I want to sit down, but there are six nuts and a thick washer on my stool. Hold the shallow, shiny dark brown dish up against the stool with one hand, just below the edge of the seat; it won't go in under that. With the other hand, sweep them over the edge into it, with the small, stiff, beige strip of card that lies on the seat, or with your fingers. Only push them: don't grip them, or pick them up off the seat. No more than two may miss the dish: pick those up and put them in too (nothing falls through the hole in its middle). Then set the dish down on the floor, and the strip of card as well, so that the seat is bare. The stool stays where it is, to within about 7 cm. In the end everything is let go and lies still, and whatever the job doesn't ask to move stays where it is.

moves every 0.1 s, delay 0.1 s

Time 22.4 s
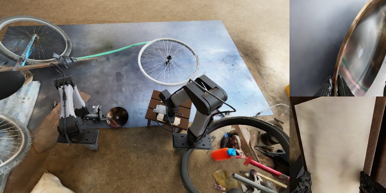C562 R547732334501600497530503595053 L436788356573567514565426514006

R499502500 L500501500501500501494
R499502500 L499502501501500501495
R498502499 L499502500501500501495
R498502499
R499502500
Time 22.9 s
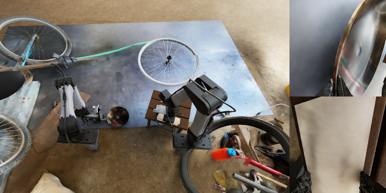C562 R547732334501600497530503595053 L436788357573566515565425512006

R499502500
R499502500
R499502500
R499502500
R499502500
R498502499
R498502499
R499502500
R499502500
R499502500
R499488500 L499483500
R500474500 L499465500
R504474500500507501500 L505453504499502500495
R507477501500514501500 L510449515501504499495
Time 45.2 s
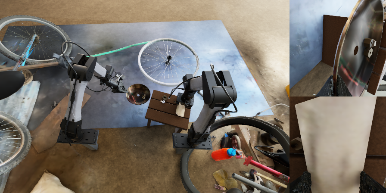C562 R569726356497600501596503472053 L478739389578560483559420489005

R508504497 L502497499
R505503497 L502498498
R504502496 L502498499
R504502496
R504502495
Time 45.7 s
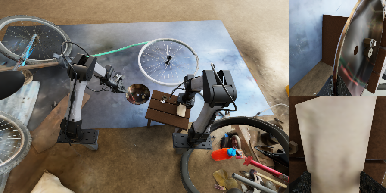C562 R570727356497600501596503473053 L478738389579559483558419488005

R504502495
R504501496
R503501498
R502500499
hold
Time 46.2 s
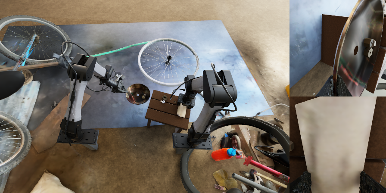C562 R571727355498600501596503473053 L478738389579559483557419488005

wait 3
R500502497 L503499498
R499504495 L505499497
R498506494500501500500 L506498496
R498506496 L507498495
R497506497502501501500 L509497493
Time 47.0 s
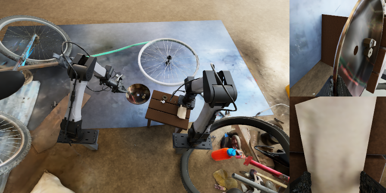C562 R571729353498600500596502473053 L478738389579559483557419488005

R496506497 L509497492
R496505497 L508496493
R496502501 L506494497
R496501503 L504494500
R497500503 L503493501
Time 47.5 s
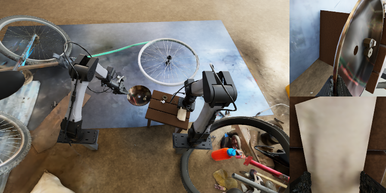C562 R571730351498600501596502473053 L480739386579559481558419490005

R497500502 L503493501
R496500501 L503493501
R497500501 L503493501
R497500501 L503493502
R497500501 L503493503
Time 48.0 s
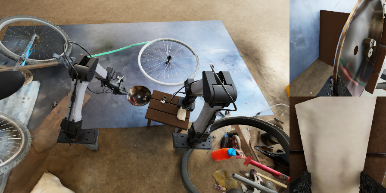C562 R571730351498600501596502472053 L480739385579558481558419491005

R497500501 L503493503
R498500501 L503494503
L503495503
L503496503
L503496503
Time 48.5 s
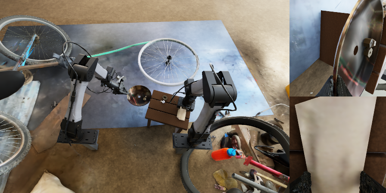C562 R571731351498600501596503472053 L480738386578560482559420490005

L503496503
R496501502 L503496503
R492504504 L503497503
R488506505500500501500 L503497502
R486507507501500502500 L503497502
R480504510 L503497503
R471502512501501504500 L502497503
R463499515502501506500 L502497502
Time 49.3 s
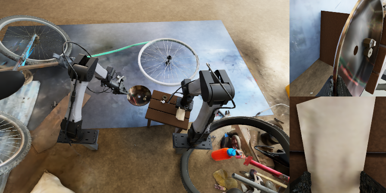C562 R569732351504600499596496473053 L480738386578560482559420490005

R455498517503501509500 L502497502
R455499518503501509500 L502497502
R457499518502502508500 L502497502
R457498518502502508500 L502497502
R453498519502501508500 L502497502
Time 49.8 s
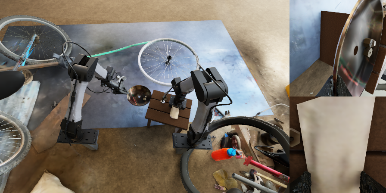C562 R557732355503600500596497474053 L480738386578560482559420490005

R454497518502501508500 L502497502
R454497518502501508500 L502497502
R455496518502502508500 L502497502
R458496516501502507500 L502498502
R465498514501503504500 L502498502
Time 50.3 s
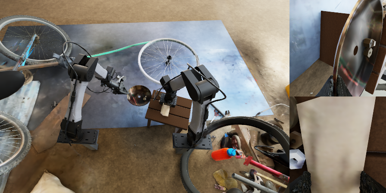C562 R541731360497600502597504475053 L480738386578560482559420490005

R468501512500503502500 L502498502
R470502510 L502498502
R470502510 L502498502
R466500511 L502498502
R459499513501501504500 L502498502
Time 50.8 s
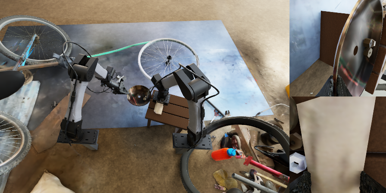C562 R533732362502600500596498473053 L480738386578560482559420490005

R453498515502501507500 L502498502
R453497515503500508500 L502498502
R463496513502501507500 L502498502
R472496510501501506500 L502498502
R482498508501501504500 L502498502
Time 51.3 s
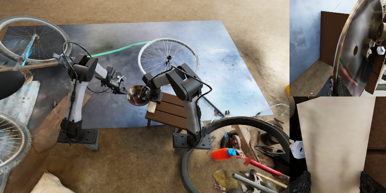C562 R519731365496600502596504474053 L480738386578560482559420490005

R489502506 L502498502
R490504506 L502498502
R488504507 L502498502
R487503506 L502498502
R485502506 L502498502
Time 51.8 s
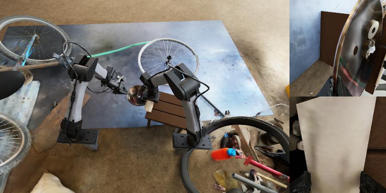C562 R517732366497600501596503471053 L480738386578560482559420489005

R485501506 L502498502
R485501506501499502500 L502498502
R485500506502498503500 L502498502
R486499506502498503500 L502498502
R486499506502498504500 L502498501
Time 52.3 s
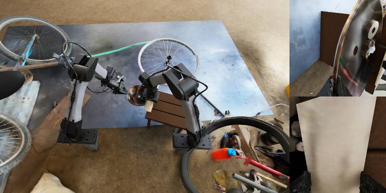C562 R517732366499600500596501470053 L480738386578560483559420489005

R500500500500500500500 L502498501
L502498502
L502498501
L502498501
L502498501
L502498501
L502498501
L502498501
L502498501
L502498501
L502498501
L502498501
R496494503 L489506504
R492489506 L476513507
R489485509 L469517509
R480488516 L462529506
R478495517497500497500 L454546496494499503495
R480501516496500495500 L454557482490500505495
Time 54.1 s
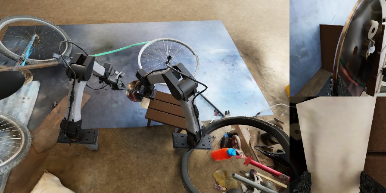C562 R507728373494600505596507472053 L475737395582557490554418480005

R483509512495500494500 L456562474488501506495
R487515509494500493500 L458561474489502506495
R490517509495501493500 L460557478491502506495
R498527503495501493500 L458556478491501506495
R505534498496501493500 L457557475490501506495
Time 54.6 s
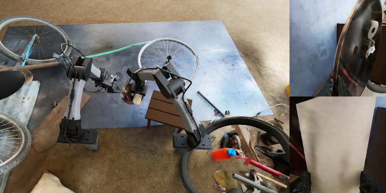C562 R496734380495600503596506474053 L465750396581557489555419481005

R509539497496501494500 L457559472489501506495
R508543499498501495500 L458560469488502507495
R505542504 L458559466488502507495
R502541508503501499500 L459558464487502507495
R500528510503501499500 L466549462487502507495
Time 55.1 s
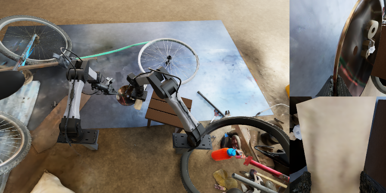C562 R499752376500600497596499473053 L455763398581558492556420479005

R499530511503501500500 L468549461486502507495
R499532511503501500500 L469550460485502506495
R500540509503501500500 L468555460485502506495
R503533505 L470549457484502506495
R504533504 L475548453483502505495
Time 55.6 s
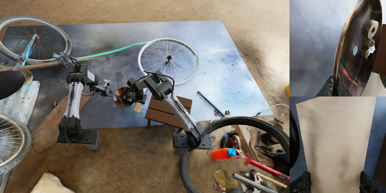C562 R498767377500600498596500473053 L448774400580560493557421478005

R502533507 L481548453484502505495
R499537510503501500500 L484550454484502504495
R502532507 L484546452483502504495
R504528504 L485538452483502504495
R503523504 L485529452483501504495
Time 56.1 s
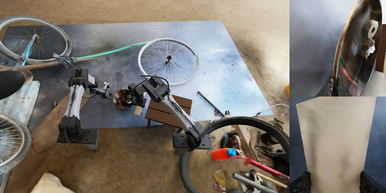C562 R498780377499600498596500473053 L447782400579560492557421477005

R501520507 L485524453484501504495
R502518505 L485524454484501504495
R504516503 L485524454484501504495
R505513503 L485524454484501504495
R504511503 L487523456484501504495
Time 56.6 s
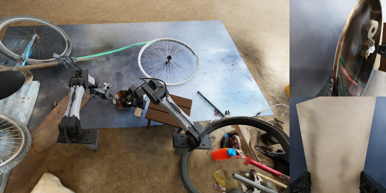C562 R498787378499600499596501473053 L446784398579561492558422478005

R504510504 L492518461486501503495
R504510504 L497509472489502502495
R504511503 L500501484493502501495
R505508502 L500500490496501501495
R506506502 L500500494497500501495
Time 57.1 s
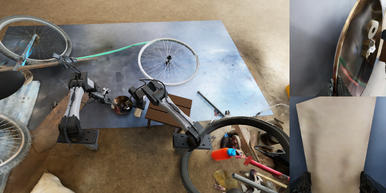C562 R497791378498600500596502473053 L444788389578561484559421486005

R505503502 L501501496
R505502503 L501501496
R505502502 L501501496
R505502502 L500501497
R505502502
R505501502
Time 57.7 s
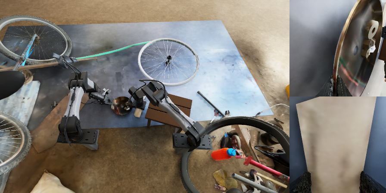C562 R497791378498600500596502473053 L444788388578561484559420487005

R505501501
R504500500
R504500500
R504500500
R503500499
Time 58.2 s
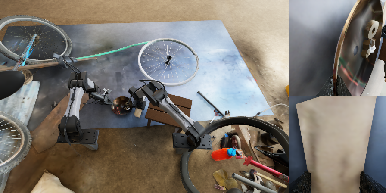C562 R497791378499600500596501473053 L444788388578560484559420487005

R502500499
R502500498
R502500498
R502500498
R502500498
R502500498
hold
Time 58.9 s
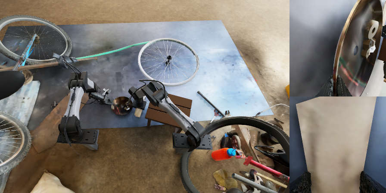C562 R498791379500600501596501473053 L444788388578560484559420488005

hold
R500500499500500499517 L499500501500501501517
R500500499500500499517 L499500501501501501517
R500498500500500500511 L499499501501500500514
R500497501 L500497503
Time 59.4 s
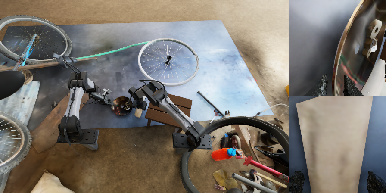C562 R498791378500600500596500473069 L443789388576562483561422489021

R499487500 L494496504
R499478500 L487495507
R498468501 L481492509
R492457509 L477492511503501498500
R488450514504500503500 L481477507503502498500
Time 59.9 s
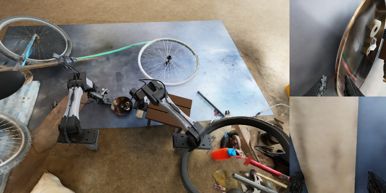C562 R502790374504600496596495473069 L439787390577562484561421490022

R486448516504500504500 L486463502502502498500
R488449514504500503500 L491447499501503499500
R490451511503500503500 L490433511504503499500
R493462508 L490445522508502499500
R493472507 L491465521508501499500
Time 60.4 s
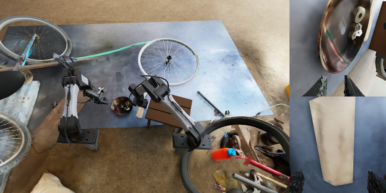C562 R500777376502600498596498473069 L436772388577560481560421492022

R493480507 L495484510505501499500
R495482506 L497492501
R494482506 L498493501
R494482507 L498493503503501499500
R493483508502500502500 L498493504503501499500
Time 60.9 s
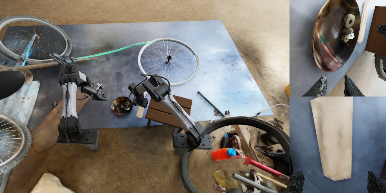C562 R500775376502600498596497473069 L435770389577561482560421490022

R493487508502500502500 L498493505
R496493504 L498493507
L499494507
R500502499 L500496505
R500502499 L500498503
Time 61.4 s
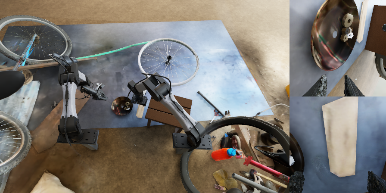C562 R498771378500600500596500473069 L434769390577561483560421488022

hold
hold
hold
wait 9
R501502499
R501502499
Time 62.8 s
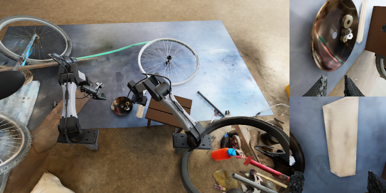C562 R498771379500600500596500473069 L434768390577561483560421487022

R501502499
R501502499
R501502499
R501502499
R501502499
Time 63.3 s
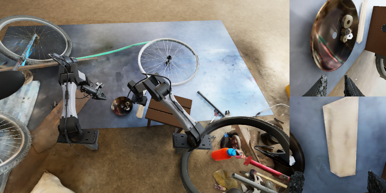C562 R498771379500600500596500473069 L434768390577561483560421487022

done
